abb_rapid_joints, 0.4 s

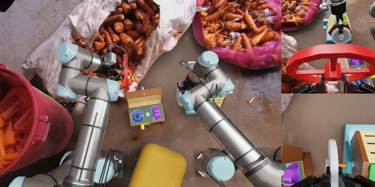R joints -60 -88 -111 -77 103 205, 406 -146 194, -21 13 -97, 7 -99 -14, 15. L joints 78 -98 102 -104 -124 -109, 457 186 366, 3 -58 -81, -100 -6 1, 33. Camera 136 112 1256, 24 -1 -97, -2 -100 1
T_ROB_R: MoveAbsJ [-59.8,-88.2,-111.1,-77.5,102.5,205.0], vmax, fine, tool0;
T_ROB_R: g_MoveTo 15.4;
T_ROB_L: MoveAbsJ [78.3,-98.1,102.0,-104.4,-124.2,-108.5], vmax, fine, tool0;
T_ROB_L: g_MoveTo 32.6;

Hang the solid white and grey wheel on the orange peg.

T_ROB_R: MoveAbsJ [-60.8,-88.5,-111.3,-77.8,102.6,204.1], vmax, fine, tool0;
T_ROB_R: g_MoveTo 0.0;
T_ROB_L: g_MoveTo 0.0;
